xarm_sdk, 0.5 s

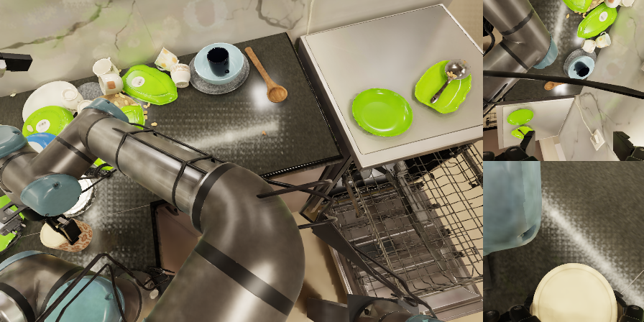R 142 497 97, -36 13 -92, 35 94 -1, 79. L 320 302 560, 61 -39 -69, 76 55 36, 88. Camera 77 -10 771, 41 10 -91, 11 -99 -6
right.set_servo_cartesian([142.1, 497.2, 96.5, -179.6, -22.4, 159.6])
right.set_gripper_position(770)
left.set_servo_cartesian([320.5, 302.3, 559.7, 152.7, 39.1, 107.7])
left.set_gripper_position(850)

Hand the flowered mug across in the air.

right.set_servo_cartesian([143.0, 497.6, 108.0, -179.9, -22.3, 159.7])
right.set_gripper_position(379)
left.set_servo_cartesian([320.5, 302.3, 559.6, 152.7, 39.1, 107.7])
